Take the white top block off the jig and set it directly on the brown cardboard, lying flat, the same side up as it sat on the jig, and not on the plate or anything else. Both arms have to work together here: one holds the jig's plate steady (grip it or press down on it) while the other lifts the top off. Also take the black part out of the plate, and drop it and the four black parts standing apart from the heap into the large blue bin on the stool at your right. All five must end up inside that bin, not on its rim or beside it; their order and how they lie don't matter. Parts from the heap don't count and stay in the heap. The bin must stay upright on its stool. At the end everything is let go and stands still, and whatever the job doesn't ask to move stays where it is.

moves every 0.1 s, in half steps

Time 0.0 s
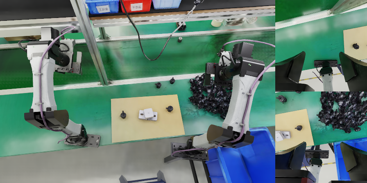C562 R598666351504589545600499493087 L424667367507590544600497491087

R485524498501512504485
R470546498500524506485
R457562495503532510491
R456552497510536506500
R459546503516542504500
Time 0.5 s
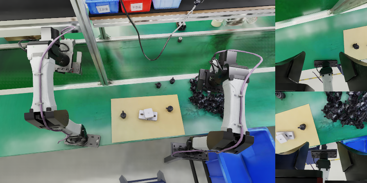C562 R591680348504592538598503482072 L424667367507590544600497491087

R460544506518544504500
R461548510516546506500
R463552510514548507500
R463552510515552508500
R463552510515554508500
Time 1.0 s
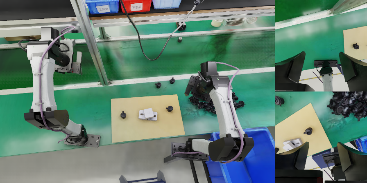C562 R581695346509593536591507460072 L424667367507590544600497491087

R463550510510554508500
R463552510504554507500
R463554508497552505500
R462562506489552505500
R459572503485548504500
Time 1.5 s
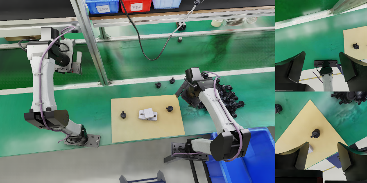C562 R572707346513595529577508437072 L424667367507590544600497491087

R460572498485544504500
R475548498492532500500
R475538498492530500500
R475534498492528500500
R474540495489526499500
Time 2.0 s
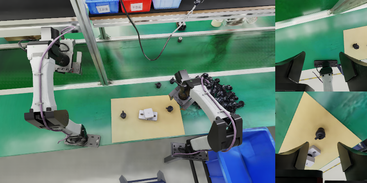C562 R564717346515597519565505424072 L424667367507590544600497491087

R481532493489522499500
R483524492491520498500
R485520490492518500500
R483518490490516501500
R485516490489514499500
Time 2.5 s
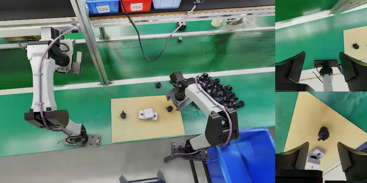C562 R561721346515598515558503418072 L424667367507590544600497491087

R484514488490512501500
R482510488490512501500
R480508489490512503500
R482508488490510503500
R487502489492506502500
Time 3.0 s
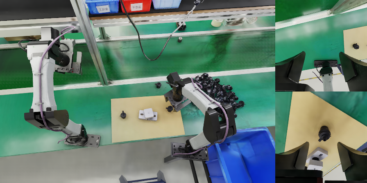C562 R559724346516598510552500415072 L424667367507590544600497491087

R490498492494504502500
R492496492494502502500
R492496492494502502500
R494496491494502502500
R494496491494502500500
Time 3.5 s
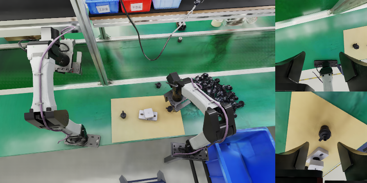C562 R558724346515598509551500414072 L424667367507590544600497491087

R494494491
R498494492
R502496491
R504500491
R502500493
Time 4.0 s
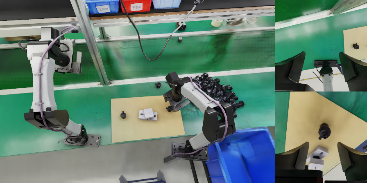C562 R557724345516598507550498414072 L424667367507590544600497491087

hold
hold
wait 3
R505524509502500501500
R508548514
R508562514
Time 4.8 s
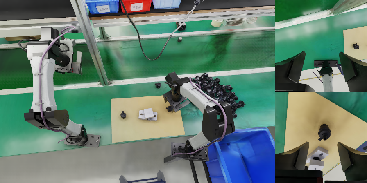C562 R557726345516598506550497414072 L424667367507590544600497491087

R509570510
R511564510
R511558510
R510542506504500501494
R509526504502500501494
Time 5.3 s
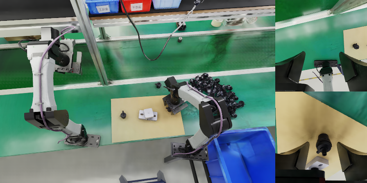C562 R558736345516599505550496413069 L424667367507590544600497491087

R509516504502500501460
R509512502502500501460
R510512499502500499460
R510512499500500500467
R510512499500500500468
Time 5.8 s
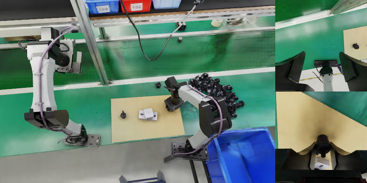C562 R558736345516599506549497413033 L424667367507590544600497491087

R508510498500498500468
R502472491
R498436486499496498490
R496414493502496499490
R493396504507496502490
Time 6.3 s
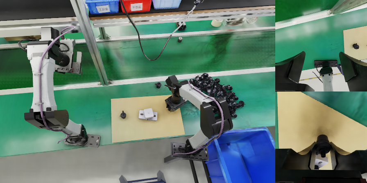C562 R559733345516599504550496413033 L424667367507590544600497491087

R493416506509496502490
R497446495
R498468486
R499474490
R497474495
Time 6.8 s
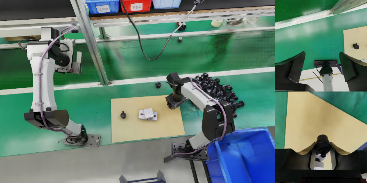C562 R558726345515599506550498413033 L424667367507590544600497491087

R496474499
R496480501
R499490502
hold
hold
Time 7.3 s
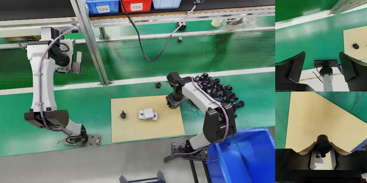C562 R558723345515599508551499414033 L424667367507590544600497491087

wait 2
R525500491
R549500481501502498490
R570500469
R586506458499506496490
R588510456
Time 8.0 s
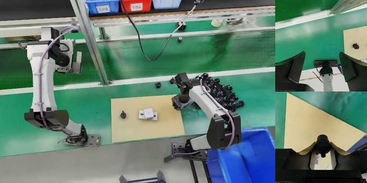C562 R567720342515598510549501413033 L424667367507590544600497491087

R585514454
R585514453497500495490
R582514451
R580514452
R580514450497498497490
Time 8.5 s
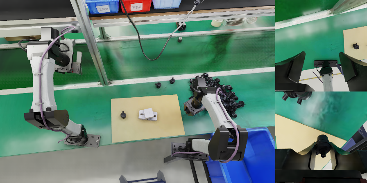C562 R584720334517598509546500411033 L424667367507590544600497491087

R575514449
R573514449
R571516450499494498490
R567518449500494500490
R564518452501494502490
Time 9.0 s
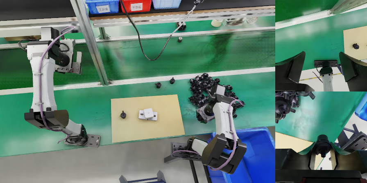C562 R598720324520598508544498410033 L424667367507590544600497491087

R565516456502492501490
R565518456502492501490
R564518454504492501490
R563518456504492501490
R563518458506490498490
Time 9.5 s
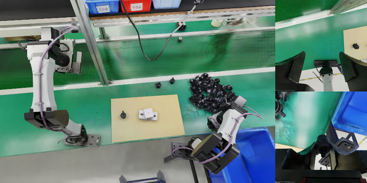C562 R613721311520598505540497409033 L424667367507590544600497491087

R563520458506490498490
R565522456506490498490
R564524454506492498490
R565526456506492500490
R567524455506490500490
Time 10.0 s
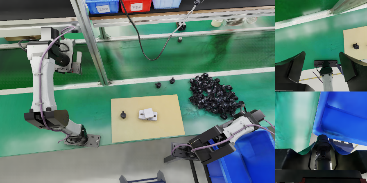C562 R625722300520598505539497408033 L424667367507590544600497491087

R569522457508490498490
R556514477509490494490
R557508483510492491490
R556506483510494491490
R556508479509496494490
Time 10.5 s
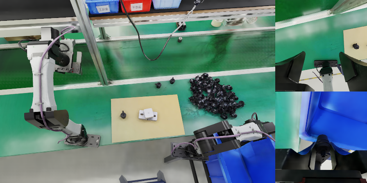C562 R632724291519598506541498409033 L424667367507590544600497491087

R548510485509496494490
R543508491509496494490
R539508492509498494490
R539508492509500494490
R537508492509500494490
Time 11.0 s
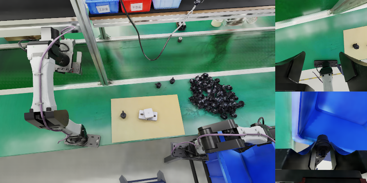C562 R636724288519598507541498409033 L424667367507590544600497491087

R536508495507500494490
R538508494507500494490
R538508494507500494490
R532508496509500494490
R527508501509500494540
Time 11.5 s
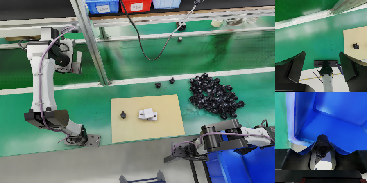C562 R638725285519598507542498409035 L424667367507590544600497491087

R524508504507500494540
R524508504507502494534
R522508504507502494500
R522508504507502494500
R518508506507502496500
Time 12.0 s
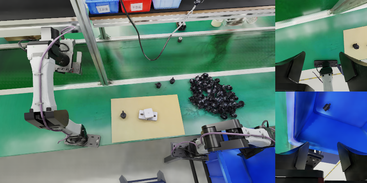C562 R639725285520598508542499409072 L424667367507590544600497491087

R511506503
R507504502
hold
hold
hold
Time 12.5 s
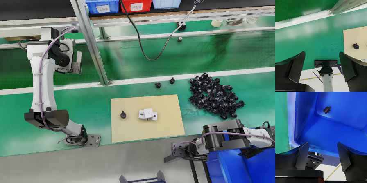C562 R641726286522597511541501409072 L424667367507590544600497491087

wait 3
R483494521498492501500
R468488542500486500500
R454482560500480500500
R442476569500478500500
R431480566499482502500
R423486562498486507500
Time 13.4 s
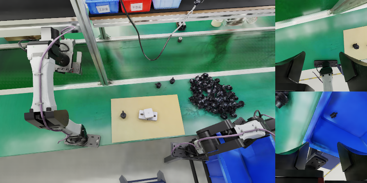C562 R637721300524596517557500418072 L424667367507590544600497491087

R422490556496488507500
R423488554496490507500
R425488551495490505500
R430486548493492504500
R436484548494492500500
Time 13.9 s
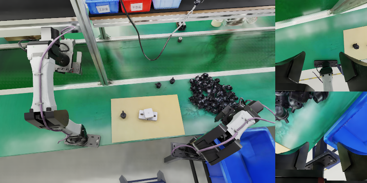C562 R625719315517596522569504428072 L424667367507590544600497491087

R441480549493492498500
R447474551495492495500
R454470552497492495500
R456474553497492495500
R454480552495490495500
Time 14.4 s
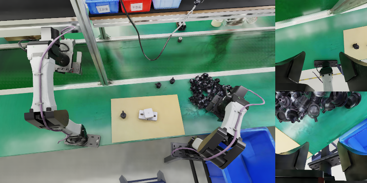C562 R614715329515595526579504439072 L424667367507590544600497491087

R454486552493488496500
R456486553495488495500
R459484555495488495500
R457484557497486495500
R457484557496484493500
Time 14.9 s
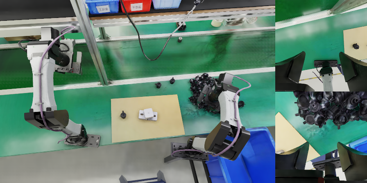C562 R603712344510595528588505452072 L424667367507590544600497491087

R457486557496482493500
R457488557496482493500
R460490558496480493500
R457492557498478492500
R458492559498476492500
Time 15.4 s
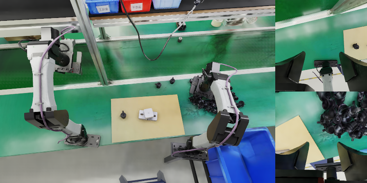C562 R594711358505595530595504468072 L424667367507590544600497491087

R458492559497474490500
R458494561497472490500
R456496559497472490500
R455498558498474492500
R455498558498474492500
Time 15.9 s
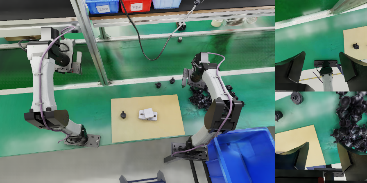C562 R584710373501595532599503486072 L424667367507590544600497491087

R455498558498474492500
R453504558496474493500
R451510557496472493500
R452524552494474493500
R453534548494474493500
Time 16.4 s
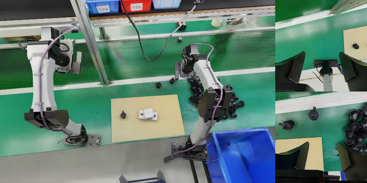C562 R576712387498594534600501502072 L424667367507590544600497491087

R466528526495482495500
R472532520495488497500
R474532519498494499500
R472534526
R473528524
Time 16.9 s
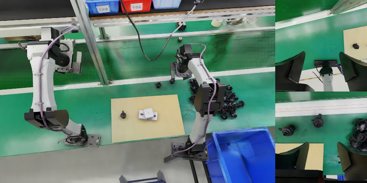C562 R572719391498595530600500508072 L424667367507590544600497491087

R475524521
R479518520
R480518520
R480520518
R481522515
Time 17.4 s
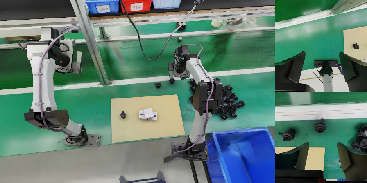C562 R570722394497595531600500509072 L424667367507590544600497491087

R481522515
R481524513
R482520511
R484514509
R485510506
